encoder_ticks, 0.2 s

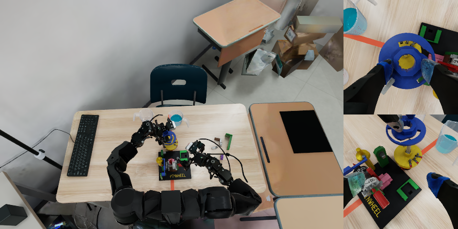R joints 6 48 -36 103 38 15 -19, 294 -68 181, 55 65 -52, 76 -65 0, 91. L joints -63 -20 70 58 -58 -39 52, 385 13 175, 14 -47 -87, -96 -28 0, 40. Camera -87 -10 1242, 50 0 -87, -3 -100 -2
2113,2595,1643,3225,2486,2214,1834,91,1327,1820,2849,2709,1393,1609,2645,40

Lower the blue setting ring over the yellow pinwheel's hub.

2113,2595,1643,3225,2486,2214,1834,91,1332,1836,2852,2697,1408,1620,2630,26
